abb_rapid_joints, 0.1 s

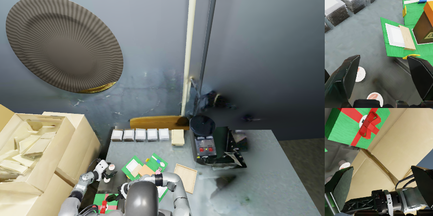R joints -83 -9 63 -5 -49 -25 45, 144 198 159, -9 79 -61, -55 47 69, 81. L joints -70 103 -87 2 -78 -8 -42, 295 234 138, 55 -61 -58, -75 -66 -2, 65. Camera -50 -46 1071, 66 -4 -75, -4 -100 1
T_ROB_R: MoveAbsJ [-82.9,-8.9,62.8,-4.9,-48.7,-25.4,44.5], vmax, fine, tool0;
T_ROB_R: g_MoveTo 80.8;
T_ROB_L: MoveAbsJ [-70.0,103.4,-87.5,1.9,-77.6,-8.5,-41.9], vmax, fine, tool0;
T_ROB_L: g_MoveTo 64.7;

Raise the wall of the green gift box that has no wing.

T_ROB_R: MoveAbsJ [-74.2,-15.5,53.3,-14.5,-34.1,-16.6,51.7], vmax, fine, tool0;
T_ROB_R: g_MoveTo 81.5;
T_ROB_L: MoveAbsJ [-60.4,118.4,-96.3,-16.3,-62.3,-26.8,-27.1], vmax, fine, tool0;
T_ROB_L: g_MoveTo 72.1;
